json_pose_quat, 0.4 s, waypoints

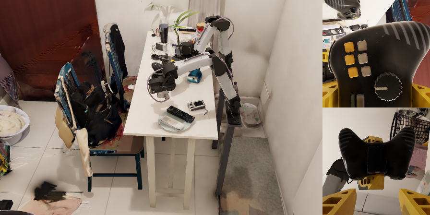R 370 113 225, 48 87 9, 15 2 -99, 45. L 418 211 232, 29 -88 -37, 95 25 16, 68. Camera 316 1607 1203, 6 -76 -65, -100 -7 -1
{"right": {"position": [0.370, 0.113, 0.225], "rotation": [0.704, -0.662, 0.126, -0.226], "gripper": 0.045}, "left": {"position": [0.418, 0.211, 0.232], "rotation": [0.483, 0.542, 0.626, -0.287], "gripper": 0.068}}

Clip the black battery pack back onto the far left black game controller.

{"right": {"position": [0.361, 0.057, 0.235], "rotation": [0.712, -0.656, 0.122, -0.217], "gripper": 0.046}, "left": {"position": [0.419, 0.210, 0.229], "rotation": [0.485, 0.585, 0.597, -0.258], "gripper": 0.046}}
